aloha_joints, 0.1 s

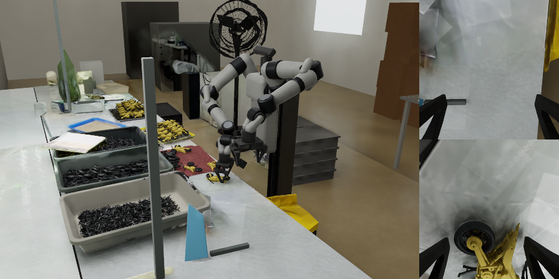R joints -57 -6 -98 -89 -15 43 -61, 275 162 18, -1 -2 -100, 62 79 -2, 76. L joints -61 101 -64 -100 3 -12 -70, 307 487 243, -1 -1 -100, -100 0 1, 89. Camera 900 1706 829, -31 -89 -34, -94 33 0
[-1.065, 1.766, -1.109, -1.749, 0.046, -0.217, -1.215, 0.99, -0.988, -0.102, -1.712, -1.547, -0.269, 0.748, -1.068, 0.84]

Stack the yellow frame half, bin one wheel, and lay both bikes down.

[-1.064, 1.764, -1.107, -1.747, 0.048, -0.219, -1.216, 0.99, -0.979, -0.105, -1.713, -1.545, -0.277, 0.743, -1.057, 0.86]
